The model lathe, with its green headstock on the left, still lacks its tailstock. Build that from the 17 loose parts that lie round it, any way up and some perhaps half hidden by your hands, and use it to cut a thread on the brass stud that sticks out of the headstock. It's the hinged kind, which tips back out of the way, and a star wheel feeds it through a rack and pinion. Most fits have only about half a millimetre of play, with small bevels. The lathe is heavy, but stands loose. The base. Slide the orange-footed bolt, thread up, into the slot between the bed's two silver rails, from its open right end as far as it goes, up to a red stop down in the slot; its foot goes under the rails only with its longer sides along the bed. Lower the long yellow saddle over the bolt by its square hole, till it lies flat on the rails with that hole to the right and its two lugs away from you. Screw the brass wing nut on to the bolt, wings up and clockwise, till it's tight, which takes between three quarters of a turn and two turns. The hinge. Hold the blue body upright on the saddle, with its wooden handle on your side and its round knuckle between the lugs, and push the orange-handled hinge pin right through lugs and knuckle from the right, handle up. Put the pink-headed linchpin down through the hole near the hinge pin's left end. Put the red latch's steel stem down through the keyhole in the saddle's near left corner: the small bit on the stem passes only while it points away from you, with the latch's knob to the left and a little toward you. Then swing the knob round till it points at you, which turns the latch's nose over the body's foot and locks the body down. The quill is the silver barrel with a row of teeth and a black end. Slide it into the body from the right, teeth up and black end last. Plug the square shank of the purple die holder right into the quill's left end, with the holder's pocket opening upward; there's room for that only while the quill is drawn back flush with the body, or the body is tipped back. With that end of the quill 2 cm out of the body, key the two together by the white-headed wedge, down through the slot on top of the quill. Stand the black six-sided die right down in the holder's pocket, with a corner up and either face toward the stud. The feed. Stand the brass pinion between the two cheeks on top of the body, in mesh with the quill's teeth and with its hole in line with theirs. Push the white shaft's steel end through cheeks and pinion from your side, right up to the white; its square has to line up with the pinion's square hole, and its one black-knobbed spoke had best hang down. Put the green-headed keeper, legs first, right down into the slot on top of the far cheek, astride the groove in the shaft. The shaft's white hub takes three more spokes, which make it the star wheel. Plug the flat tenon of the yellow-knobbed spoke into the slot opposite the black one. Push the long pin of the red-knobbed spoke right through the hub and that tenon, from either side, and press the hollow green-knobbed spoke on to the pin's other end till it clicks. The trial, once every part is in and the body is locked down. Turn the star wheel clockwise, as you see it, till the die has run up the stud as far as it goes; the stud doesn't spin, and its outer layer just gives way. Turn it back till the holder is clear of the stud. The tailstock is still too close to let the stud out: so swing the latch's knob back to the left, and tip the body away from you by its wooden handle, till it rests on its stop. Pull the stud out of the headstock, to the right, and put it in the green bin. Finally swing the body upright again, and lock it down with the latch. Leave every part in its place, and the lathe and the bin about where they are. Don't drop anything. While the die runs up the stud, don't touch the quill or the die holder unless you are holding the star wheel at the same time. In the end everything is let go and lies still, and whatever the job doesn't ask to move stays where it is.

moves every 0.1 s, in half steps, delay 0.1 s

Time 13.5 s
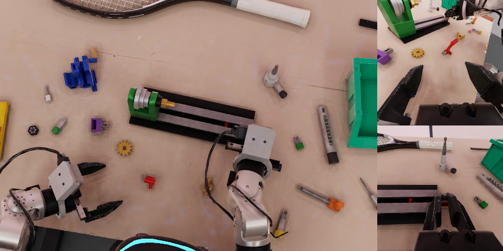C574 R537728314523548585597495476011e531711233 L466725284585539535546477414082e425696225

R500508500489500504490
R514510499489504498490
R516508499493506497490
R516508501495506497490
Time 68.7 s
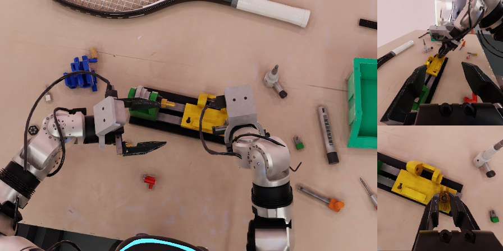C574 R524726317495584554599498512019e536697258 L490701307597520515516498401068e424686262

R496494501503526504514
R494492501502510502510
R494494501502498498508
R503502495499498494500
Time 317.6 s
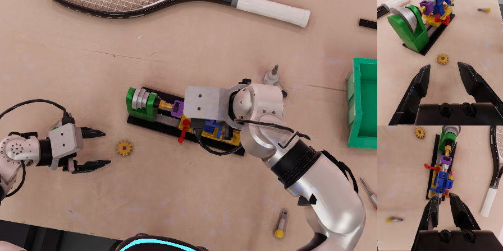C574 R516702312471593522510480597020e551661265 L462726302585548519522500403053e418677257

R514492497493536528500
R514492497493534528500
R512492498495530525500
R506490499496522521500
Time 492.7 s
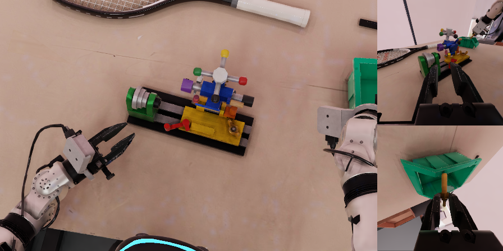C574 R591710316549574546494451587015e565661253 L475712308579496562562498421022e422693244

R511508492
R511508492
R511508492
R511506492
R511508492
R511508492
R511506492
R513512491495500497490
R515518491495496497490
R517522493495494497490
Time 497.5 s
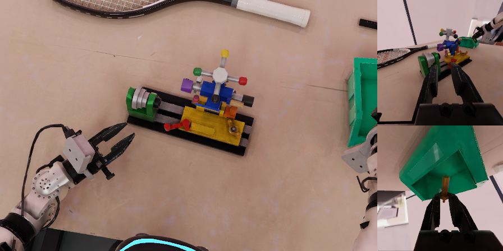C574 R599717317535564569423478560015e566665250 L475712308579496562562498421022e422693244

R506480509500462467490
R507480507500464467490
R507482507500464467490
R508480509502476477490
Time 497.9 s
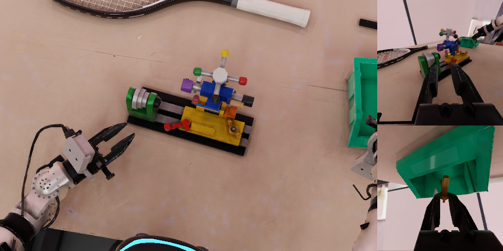C574 R598718317527561574408495538015e567665250 L475712308579496562562498421022e422693244

R508480509504488487490
R504484507505496495490
R504484507505498497490
R504484507505500497490
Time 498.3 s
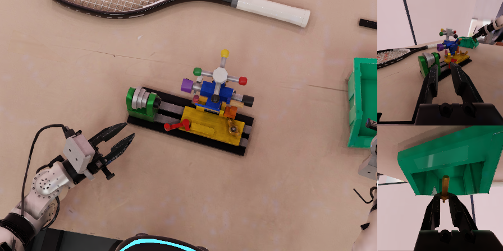C574 R599717317526560575406499534015e567665250 L475712308579496562562498421022e422693244

R503486505
R503486505
R503488505
R503492504
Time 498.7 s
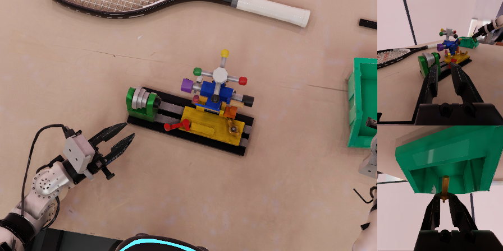C574 R599716318526559576406499533015e567665250 L475712308579496562562498421022e422693244

R502496502
R502496500
hold
hold
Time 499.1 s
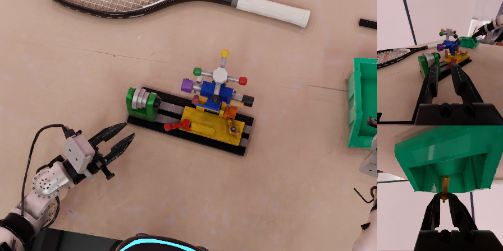C574 R599715318527558577406500534015e567664250 L475712308579496562562498421022e422693244

hold
hold
R498508502502500500490
R501512504
R501516506506500499490
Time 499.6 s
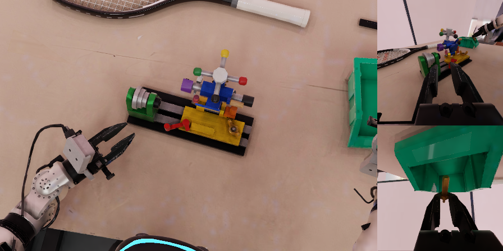C574 R599715318527558577406500533015e567665250 L475712308579496562562498421022e422693244

R501512506
R502510508506500499490
R501512506506502499490
R501516506506502499490
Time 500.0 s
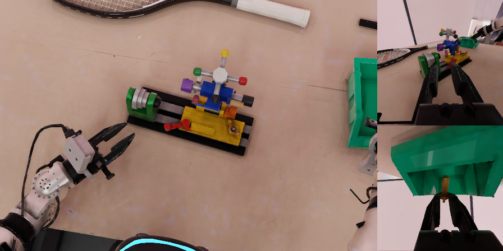C574 R599718319527556578405501533015e566668251 L475712308579496562562498421022e422693244

R501514504506502501490
R503514504506502501490
R502510502
R502512502504500499490
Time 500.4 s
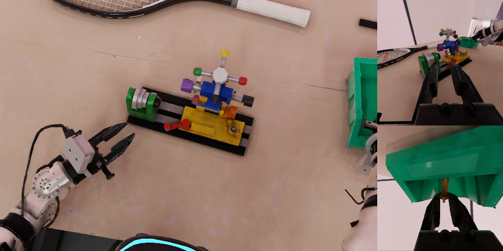C574 R599721320528554579406501533015e565671252 L475712308579496562562498421022e422693244

R502512500504500499490
R502512500
R502512500504502501490
R502516500506502501490
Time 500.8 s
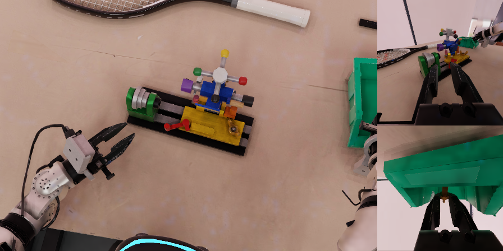C574 R599723320528553580405501532015e564673252 L475712308579496562562498421022e422693244

R502514500
R504510499
R504510499504502499490
R504512497
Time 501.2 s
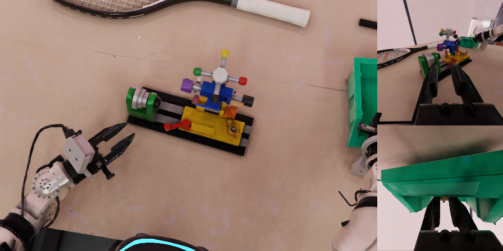C574 R599725320528551582405500532015e563677252 L475712308579496562562498421022e422693244

R504506499
R504502499
R502504498
R501504496
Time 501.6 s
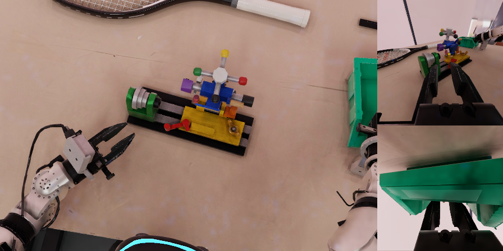C574 R599726320528550582405500532015e562678253 L475712308579496562562498421022e422693244

R501504496
R502504498
R505502497
R504500499
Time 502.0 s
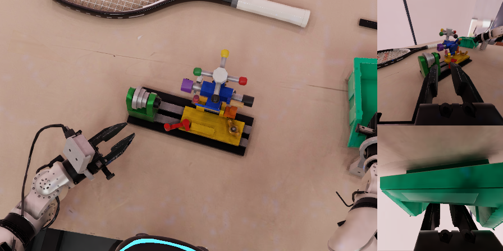C574 R599726320528550582405500533015e562678252 L475712308579496562562498421022e422693244

hold
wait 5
R502504498
R503506495498500500490
R505504495498500498514
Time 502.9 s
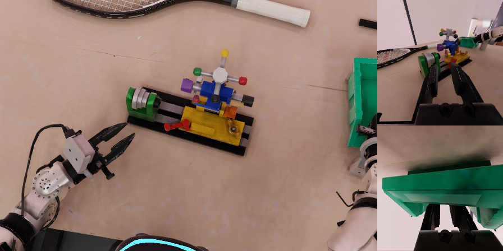C574 R599727320528550582405500533015e562679253 L475712308579496562562498421022e422693244

R507502495498502498512
R505502495498502498510
R505502495
R505500497
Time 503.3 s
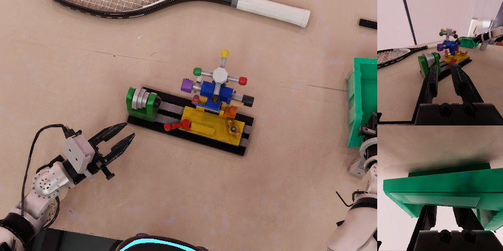C574 R599727320528551581406499533026e562679252 L475712308579496562562498421022e422693244

R507498496
R505486493
R498478490
R493468487
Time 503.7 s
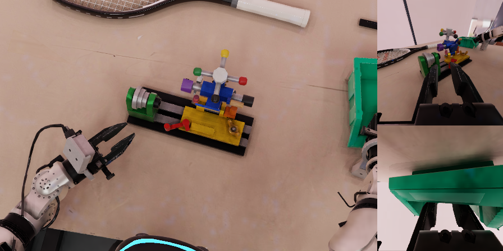C574 R601724318530550581406500535026e564676251 L475712308579496562562498421022e422693244

R483468487
R482458483
R480454480
R468464484494498511500
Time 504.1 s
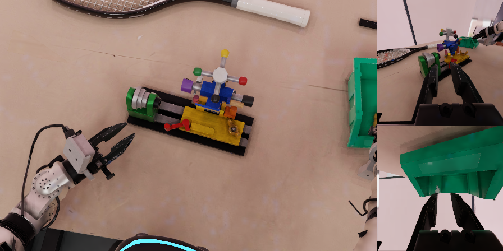C574 R600717316531550581406500535026e568667248 L475712308579496562562498421022e422693244

R455478489492502520500
R442496495486508531500
R438504498483512538500
R433506503484514544500
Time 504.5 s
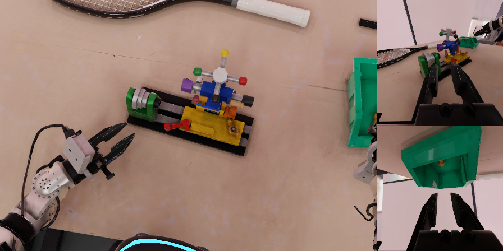C574 R595712314528557577408493539026e569659244 L475712308579496562562498421022e422693244

R433502503484516544500
R431500504484516544500
R430498506484516544500
R428498506485514546500
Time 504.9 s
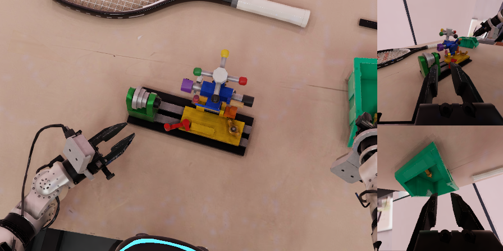C574 R586712313522570568417477551026e569656244 L475712308579496562562498421022e422693244

R424496509487514546500
R429492510487516546500
R429490510487516546500
R429488510489514545500
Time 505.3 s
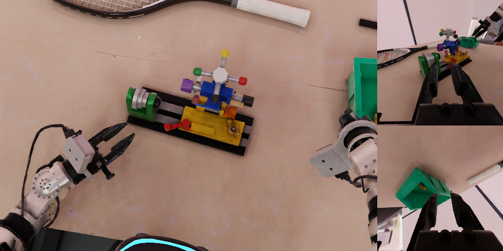C574 R576712313511580559431464563026e568655246 L475712308579496562562498421022e422693244

R429488510489514545500
R429488512489514545500
R427486513489516545500e495514515
R429486512489516545500e495516513
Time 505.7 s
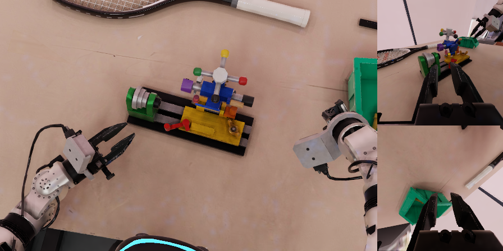C574 R566711314496587550451455574026e566655249 L475712308579496562562498421022e422693244

R427484511489516545500
R427482513489516545500
R431486510489516545500
R431488510487516546500
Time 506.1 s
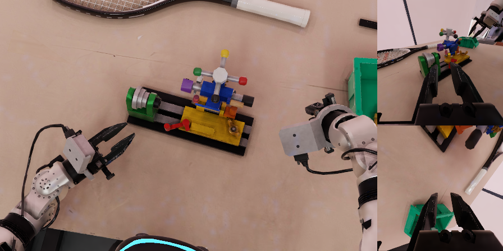C574 R557710314482588544468452582026e565657251 L475712308579496562562498421022e422693244

R431486510487518546500
R428486508487518547500
R430486506489518547500
R428486506489516547500
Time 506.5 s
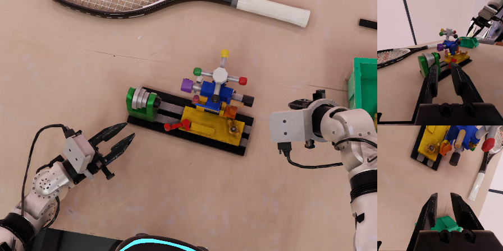C574 R547710315465585540493455589026e564659253 L475712308579496562562498421022e422693244

R426486507487514546500
R444486505492508532500
R450486506494508530500
R454486505493510528500
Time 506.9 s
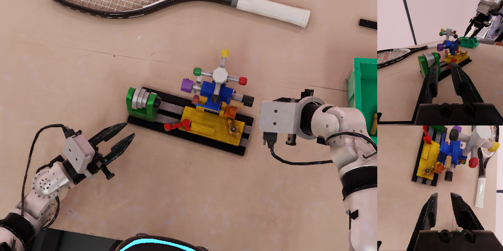C574 R539709316453580538507461592026e563660255 L475712308579496562562498421022e422693244

R450488506492510530500
R460488504496504523500
R464488503498502519500
R468486504500502518500
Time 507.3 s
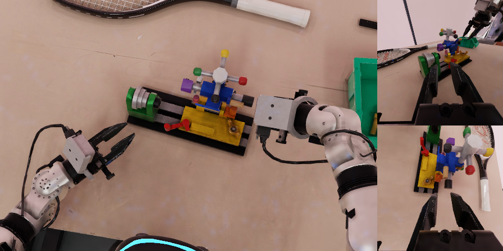C574 R535708316446576537518467593026e563661255 L475712308579496562562498421022e422693244

R464488503498504519500
R462488504498504519500
R464488503498504519500
R464488503498502519500
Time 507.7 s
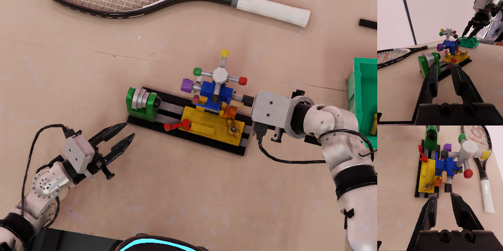C574 R532708316443573538524470593026e563662255 L475712308579496562562498421022e422693244

R470488502499500515500
R476488503500498510500
R482490502502498508500
R482490502502496508500
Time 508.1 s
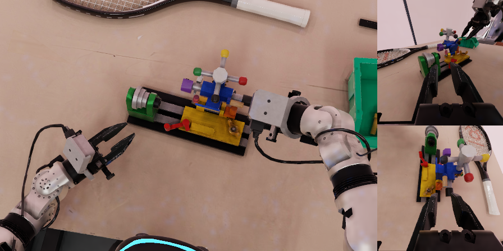C574 R530708316440571538527473593026e563663256 L475712308579496562562498421022e422693244

R484490501503498505500
R484488503503498505500
R486490501
R492494502
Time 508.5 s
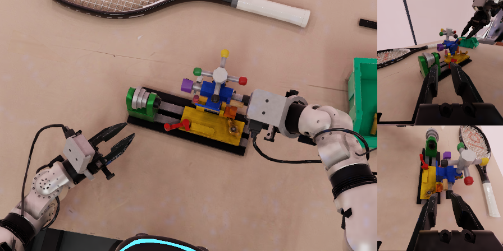C574 R528707317438569538527473593026e562663256 L475712308579496562562498421022e422693244

R496498499
hold
hold
hold
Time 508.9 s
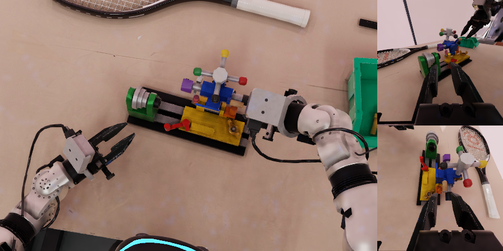C574 R528707317438569538527473593026e562663256 L475712308579496562562498421022e422693244

hold
R493506505
R488512511
R488510511
R494510511
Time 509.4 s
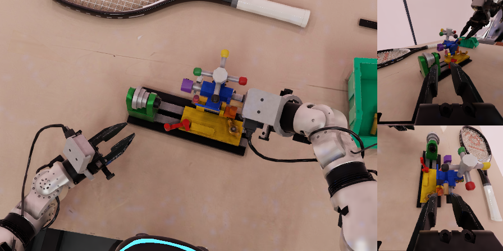C574 R526708317437568537526474593026e562663257 L475712308579496562562498421022e422693244

R494508509502500500500
R490510510
R492510510
R490510510
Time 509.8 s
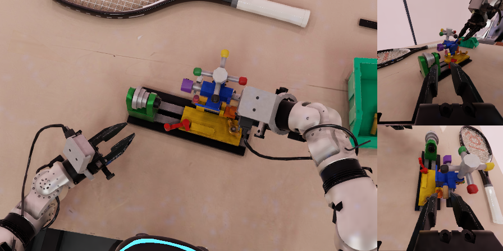C574 R524709319437568537526474593026e560665259 L475712308579496562562498421022e422693244

R492510510
R494508509
R499506506504502497488
R503502504504500499488
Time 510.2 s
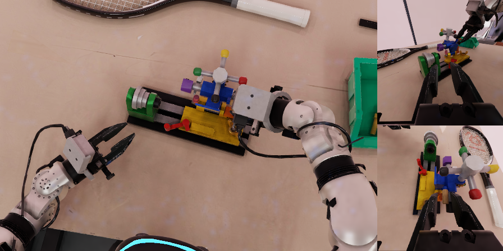C574 R522711320437568538527474593024e559666260 L475712308579496562562498421022e422693244

R502502500502500498492
hold
hold
hold
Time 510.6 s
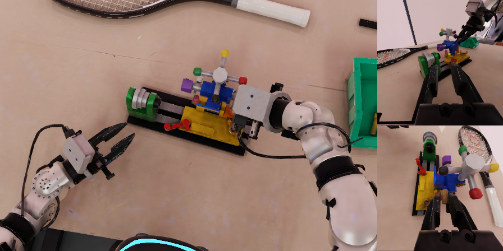C574 R522711320437567538528473592014e559666260 L475712308579496562562498421022e422693244

hold
hold
hold
hold
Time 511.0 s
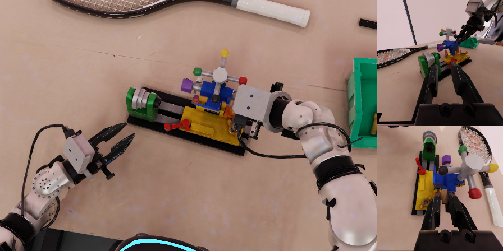C574 R523711320437568539527473592014e559666259 L475712308579496562562498421022e422693244

hold
R499498496508500498500
R498498490514500497500
R495500485518500496500
R490506482515498495500
R490510480515498495500
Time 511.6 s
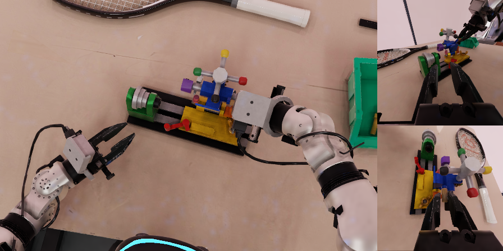C574 R523710319440565546527463589014e562665257 L475712308579496562562498421022e422693244

R492510481515498495500
R490512480516498497500
R489514478513498495500
R489514478513496495500
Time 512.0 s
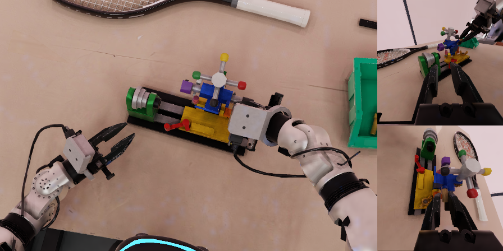C574 R522710317442562553526453584014e564664254 L475712308579496562562498421022e422693244

R489518476513496495500
R491518477513496495500
R491518477513498495500
R492518479513498495500
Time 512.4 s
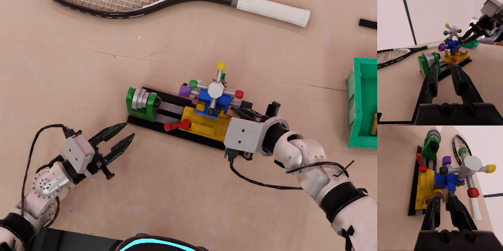C574 R522711315443558558524444579014e566665252 L475712308579496562562498421022e422693244

R492518481515498495500
R494518483513498495500
R494518483515500495500
R497518484517500494500
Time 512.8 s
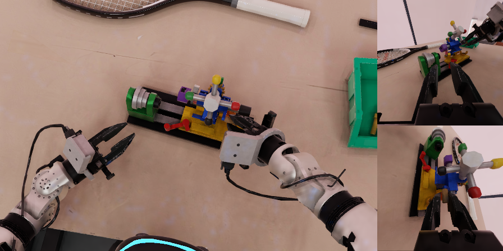C574 R521713312445553564522435573014e567666250 L475712308579496562562498421022e422693244

R495518485515500495500
R498516488517500494500
R498516488517500494500
R498516488517500494500
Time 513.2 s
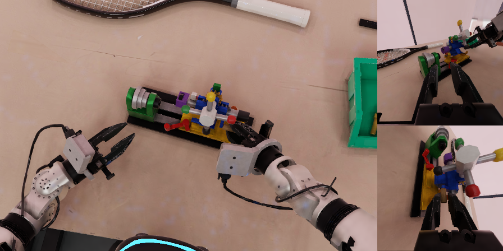C574 R520716310447548570519427565014e567668249 L475712308579496562562498421022e422693244

R496516489517500494500
R494518491518500496500
R494516491518500496500e500528492
R494516491518500496500
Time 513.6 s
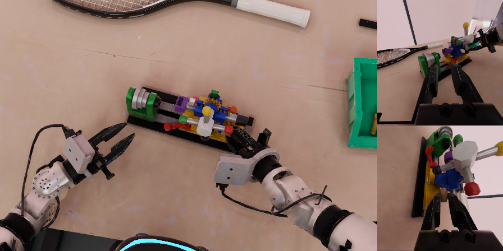C574 R520719308448543574517421559014e567671248 L475712308579496562562498421022e422693244

R495508497522500496500
R494502501522498496500
R494502501518498498500
R496504499516500499500
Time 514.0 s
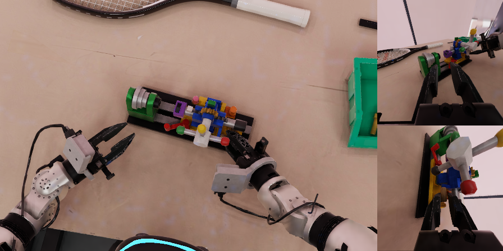C574 R520721308449538577514415551014e567674247 L475712308579496562562498421022e422693244

R495508497514500497500
R497510495514500497500
R497510495508500498500
R497508495
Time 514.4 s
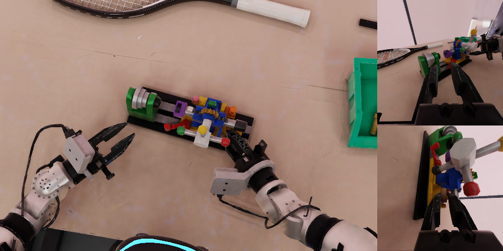C574 R520722308450531581513411543014e566676247 L475712308579496562562498421022e422693244

R497508495
R496508493
R496508493
R497508495
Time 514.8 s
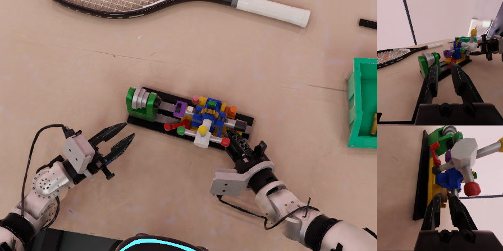C574 R520722308450531581513410542014e566677247 L475712308579496562562498421022e422693244

R495504497
R497504496
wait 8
R500500500
R502498500
hold
hold
hold
hold
hold
